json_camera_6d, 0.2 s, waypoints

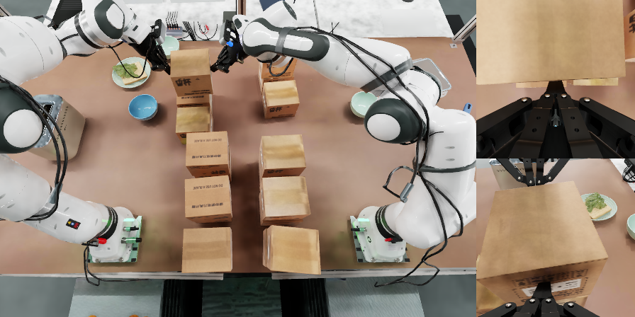R -97 -356 941, -72 25 65, 4 -92 40, 0. L -268 -342 933, 41 40 82, 5 89 -45, 1. Camera 1025, -1 -36 -93
{"right": {"position": [-0.097, -0.356, 0.941], "rotation": [-0.691, -0.315, -0.651, 0.040, -0.916, 0.400], "gripper": 0.000}, "left": {"position": [-0.268, -0.342, 0.933], "rotation": [0.911, -0.228, -0.343, 0.052, 0.890, -0.453], "gripper": 0.001}}

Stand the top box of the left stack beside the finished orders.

{"right": {"position": [-0.065, -0.335, 0.897], "rotation": [-0.670, -0.316, -0.672, 0.029, -0.915, 0.402], "gripper": 0.000}, "left": {"position": [-0.208, -0.336, 0.896], "rotation": [0.915, -0.213, -0.342, 0.038, 0.890, -0.453], "gripper": 0.000}}
